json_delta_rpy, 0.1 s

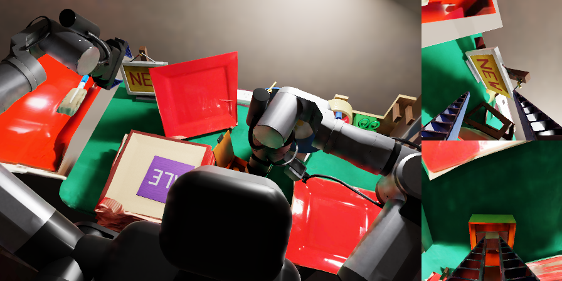R 360 -61 55, 2 0 -100, -96 29 -2, 20. L 532 365 201, 64 3 -77, 75 -24 61, 71. Camera -76 -40 843, 55 13 -83, 24 -97 0

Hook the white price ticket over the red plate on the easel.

{"right": {"position": {"x": -0.1, "y": 0.9, "z": 5.3}, "rotation": {"roll": 0.4, "pitch": -2.2, "yaw": 3.1}, "grip": 0.00}, "left": {"position": {"x": -7.4, "y": -4.5, "z": 0.5}, "rotation": {"roll": -0.1, "pitch": -1.6, "yaw": -3.6}, "grip": 0.70}}
